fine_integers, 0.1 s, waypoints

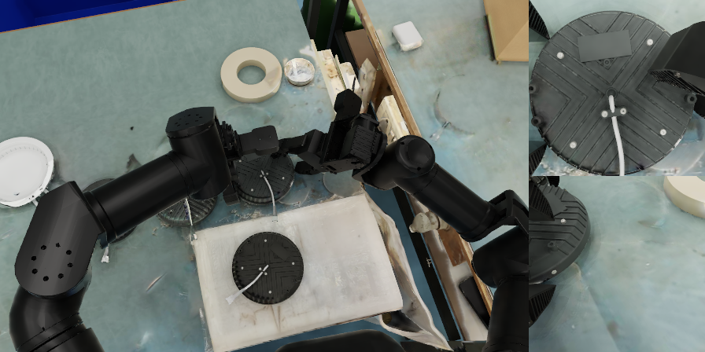R 511 -82 30, 31 49 -82, -43 -69 -58, 63. L 503 50 -2, 1 -11 -99, -100 1 -1, 94. Camera 155 54 889, 36 -9 -93, -23 -97 0
51080,-8228,3046,-24450,7006,-2273,6291,50257,5002,-183,21567,-21828,1272,9440

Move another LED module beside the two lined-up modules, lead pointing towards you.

50494,-6695,3385,-24254,6980,-2223,6122,50033,4765,39,21048,-22086,1320,9440
